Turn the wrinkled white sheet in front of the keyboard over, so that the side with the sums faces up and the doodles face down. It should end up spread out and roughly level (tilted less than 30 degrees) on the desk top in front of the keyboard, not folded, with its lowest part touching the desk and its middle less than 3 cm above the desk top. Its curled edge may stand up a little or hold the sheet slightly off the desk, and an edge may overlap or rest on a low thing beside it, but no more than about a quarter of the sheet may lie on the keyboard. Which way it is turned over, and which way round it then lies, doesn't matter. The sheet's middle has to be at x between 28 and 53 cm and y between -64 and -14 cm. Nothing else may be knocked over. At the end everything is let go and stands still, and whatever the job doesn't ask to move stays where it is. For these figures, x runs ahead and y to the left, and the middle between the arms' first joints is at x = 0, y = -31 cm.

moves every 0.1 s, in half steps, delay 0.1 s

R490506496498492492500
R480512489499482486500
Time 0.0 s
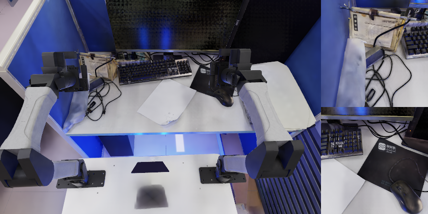C557 R567658387495566575600502505074 L415660380496566575600498507074

R469520482497472476500
R461528474496462468500
R461540470492460462495
R467552468490460457495
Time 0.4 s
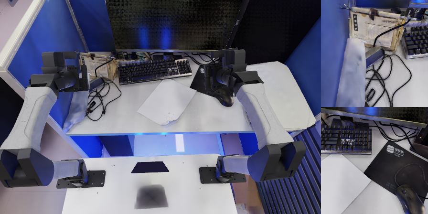C557 R560657385489565575597491522070 L415660380496566575600498507074

R472556467488460455500
R474556465488460455500
R474552465490460455500
R476552465490460453500
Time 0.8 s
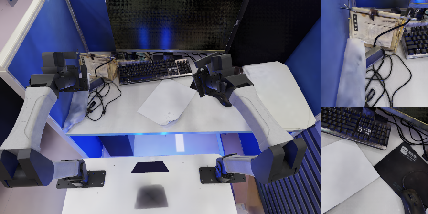C557 R552662381485569571587475542069 L415660380496566575600498507074

R478552463488460453495
R478552463488460453495
R480556463486460451500
R480564459484460449500
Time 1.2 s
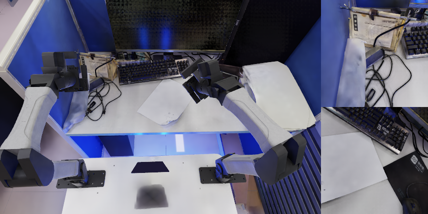C557 R545665378482570569571461558065 L415660380496566575600498507074

R482568459482460447495
R484574457481460445500
R486576457481460443500
R488576455481460443500
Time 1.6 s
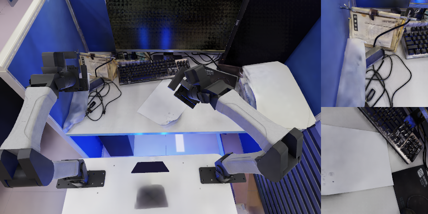C557 R537668374481574565550450571060 L415660380496566575600498507074

R488574457483460443500
R490570457483460443500
R490570457483460441495
R492568458485460441495
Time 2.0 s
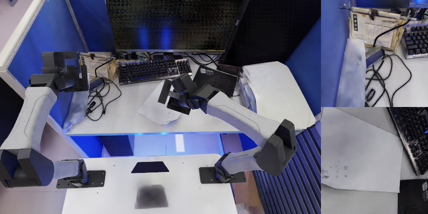C557 R530673370482578560524445580055 L415660380496566575600498507074

R492566460485460441500
R494564460487458441500
R496562462487460443500
R500556466488464447500
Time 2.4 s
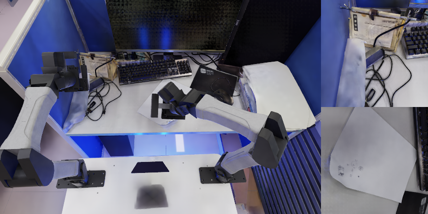C557 R524679365485582555497444583054 L415660380496566575600498507074

R505550470488470451500
R515540477490480459500
R517536481492482464494
R515532483492484468494
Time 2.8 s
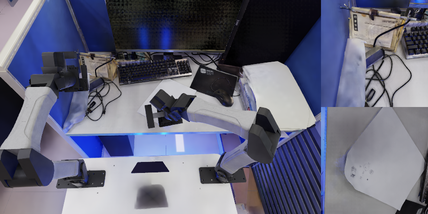C557 R522682363489585552481447583049 L415660380496566575600498507074

R511532480492482468500
R509534478492482466500
R507532480492482466500
R509528482494484468500
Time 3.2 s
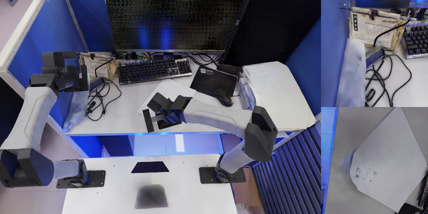C557 R520684361492586550471450581047 L415660380496566575600498507074

R513522487493488474500
R515516489495492478500
R516514491495494480500
R516514491495494482500
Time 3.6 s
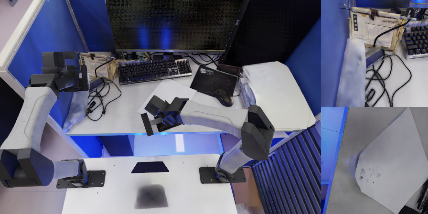C557 R520685361493586550467451581047 L415660380496566575600498507074

R514514491495494482500
R514516491495494482500
R514514493495496484500
R510510494496498490500
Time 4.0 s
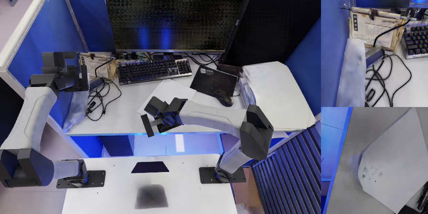C557 R521687360497588548463454581047 L415660380496566575600498507074

R506504498
hold
hold
hold
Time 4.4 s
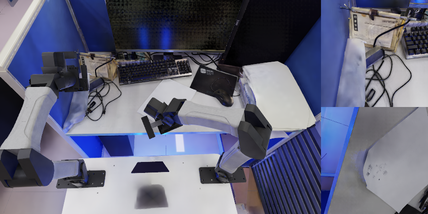C557 R522687360499588548461456581047 L415660380496566575600498507074

hold
R490522504498502490500
R482542509495506478500
R475560511493508470500
R477564511494512468500
R492538506499512480500
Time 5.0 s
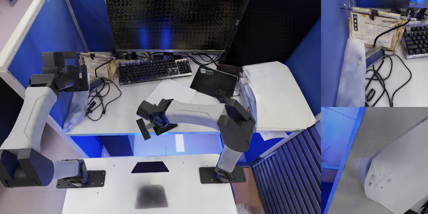C557 R518696362513589544455466583047 L415660380496566575600498507074

R500530504502510492500
R506526502504508500500
R504526502504508502500
R502538500502508502500
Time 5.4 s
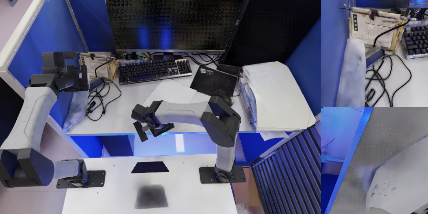C557 R517699362519588544454469583047 L415660380496566575600498507074

R502544500502506504500
R502544500502506504500
R502536500504506506500
R498532502504506508489
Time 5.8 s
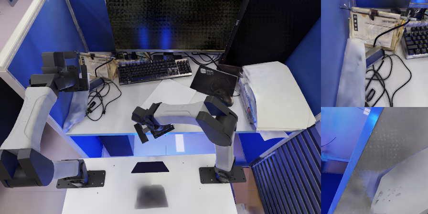C557 R518703362521588543454470584047 L415660380496566575600498507074

R498532502504506508489
R498534502504506506500
R500530500504506506500
R502528500502506506495
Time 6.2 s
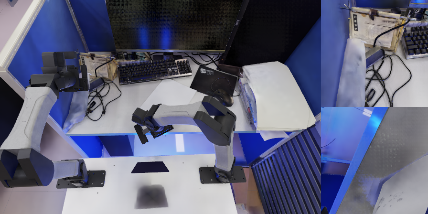C557 R518706362520588543454469583035 L415660380496566575600498507074

R502524500504506506500
R500520500504506506466
R502520500502506506470
R502518498502506506482
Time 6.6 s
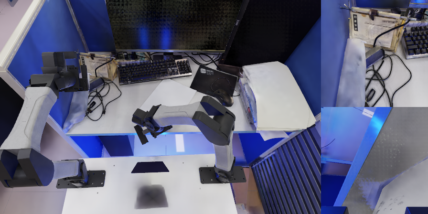C557 R517707362520588544454469583013 L415660380496566575600498507074

R502518498502506506488
R502518498502506506488
R502516498500506504488
R500512498
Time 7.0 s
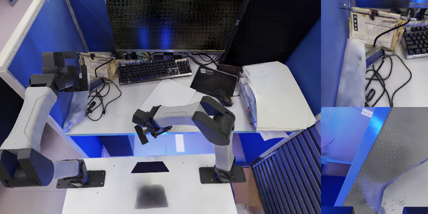C557 R518708362520587544456467584013 L415660380496566575600498507074

R498510500
R498508500
R498506500
hold
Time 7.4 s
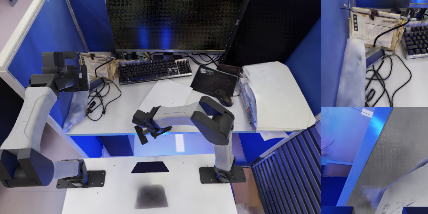C557 R518709362520587544457467584012 L415660380496566575600498507074

hold
R499470488496504510490
R497440478491508518490
R496398466487514529490
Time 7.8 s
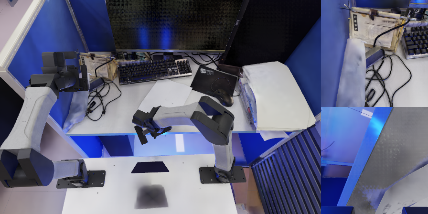C557 R517709362518588543459467585012 L415660380496566575600498507074

R496356460484518537490
R492334464484522543490
R498338466482526543490
R509360472478526537490
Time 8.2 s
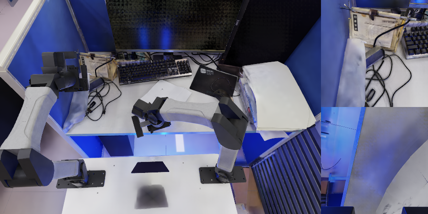C557 R511689358499593537475464590012 L415660380496566575600498507074

R517378475474526533490
R511388478474526533490
R503386480474524535490
R493384484476524539490
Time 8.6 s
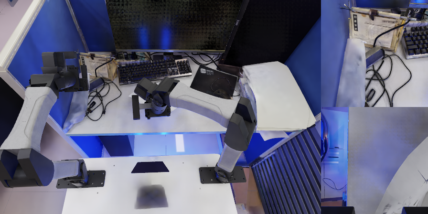C557 R508673359485595528494470595012 L415660380496566575600498507074

R487390487476524539490
R482404489474524537490
R478422489470522533490
R472438491469522531490
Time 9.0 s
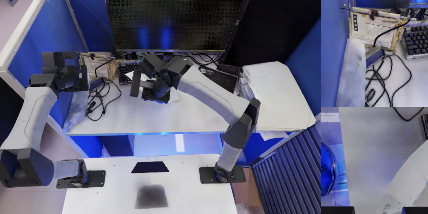C557 R501656361464590525512478597012 L415660380496566575600498507074

R470444491468522533490
R468450490470524535490
R468454490470524535490
R462458494472524537490
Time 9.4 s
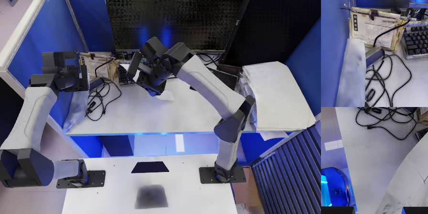C557 R493649363449584519525494597012 L415660380496566575600498507074

R452458502474524539490
R441458509478526543490
R429454519482526547490
R423452524484528549490
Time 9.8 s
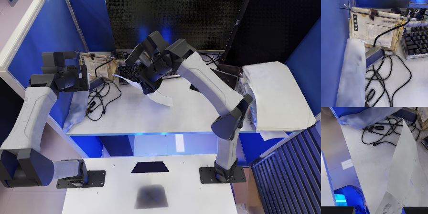C557 R485646364437576515536512593012 L415660380496566575600498507074

R419456528482528549490
R421468528482526545490
R427474529482524539490
R437478525486522533490
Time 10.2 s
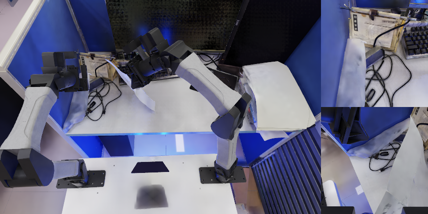C557 R473642367424562517543528586012 L415660380496566575600498507074

R445478523489518529490
R457480516491514524490
R463482514493512520490
R471486511495510516490
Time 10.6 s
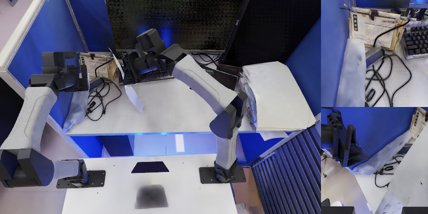C557 R466640371418553521545538581012 L415660380496566575600498507074

R476490507495508514490
R478492505495506512490
R480492503496506510490
R478492503496506510490
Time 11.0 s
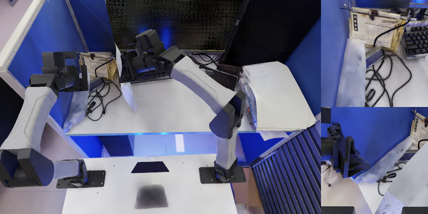C557 R463639373416549523546543578012 L415660380496566575600498507074

R484494499498504506490
R488498497
R492500494
R496500494
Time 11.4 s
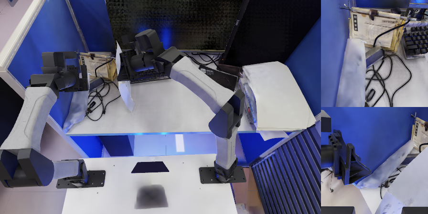C557 R461639373415546524546545577012 L415660380496566575600498507074

R496500492
R498502492
R498502494
hold
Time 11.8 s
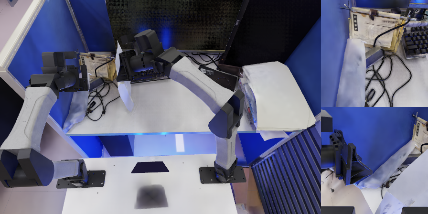C557 R460639372415546523545545577012 L415660380496566575600498507074

hold
R504498502
R504498502
R504498502
R504498502
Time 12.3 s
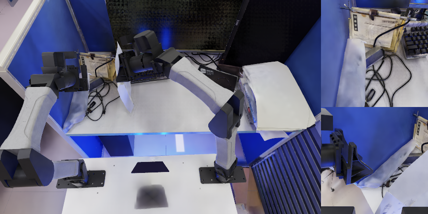C557 R460639372415547523546545577012 L415660380496566575600498507074

hold
hold
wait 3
R514514499
R528530499
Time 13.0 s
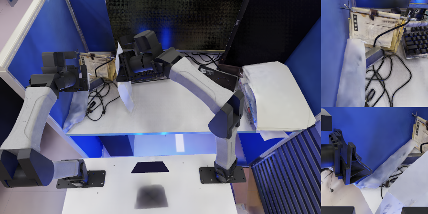C557 R460640373415547524546545577012 L415660380496566575600498507074

R556528497500500504490
R576498498506500510490
R588466504511498519490
R586446506517496525490
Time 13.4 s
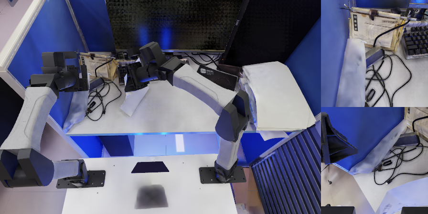C557 R471653371419554522551548571011 L415660380496566575600498507074

R582446502521492527490
R578460496519490525490
R576476496517490525490
R578484496517490525490
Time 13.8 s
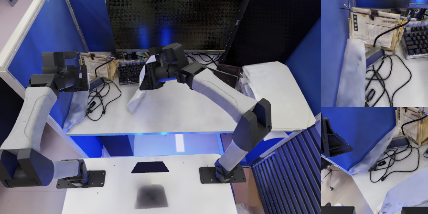C557 R486651371415546526549550572011 L415660380496566575600498507074

R576486496517488525490
R574486494519488527490
R570488493521488527490
R568492491521488527490
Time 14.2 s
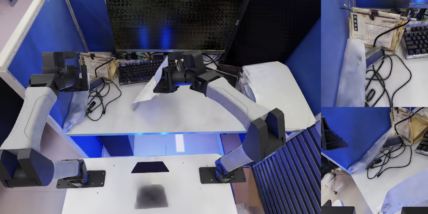C557 R500655371412538527545554571011 L415660380496566575600498507074

R566500493521488525490
R564506493523486525490
R562510491523486525490
R559518491523486523490
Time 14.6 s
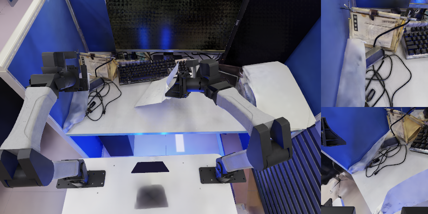C557 R512662371409530528541558571011 L415660380496566575600498507074

R555522491525488523490
R550522492525488521490
R546528494527488521490
R544530498527488519490
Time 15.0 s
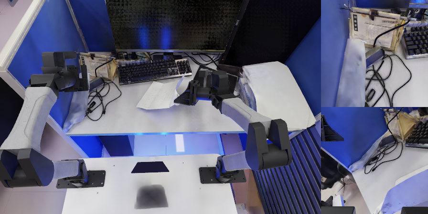C557 R521671370407521529535560571011 L415660380496566575600498507074

R540540498525488517490
R538552500519490517490
R534556498519490515490
R530550499519490513490
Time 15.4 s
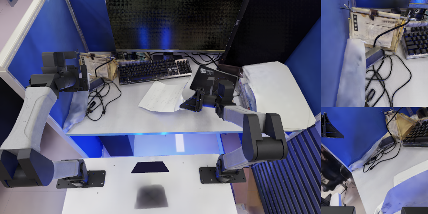C557 R527682369405513529531561573011 L415660380496566575600498507074

R522526501522490511490
R518516503522492509490
R514514501520492507490
R514520501516494505490
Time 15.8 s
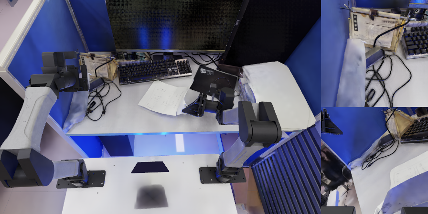C557 R530689369404508528527559576011 L415660380496566575600498507074

R512520499512494505490
R512516499512496505490
R512512499510496504490
R510508498510496504490
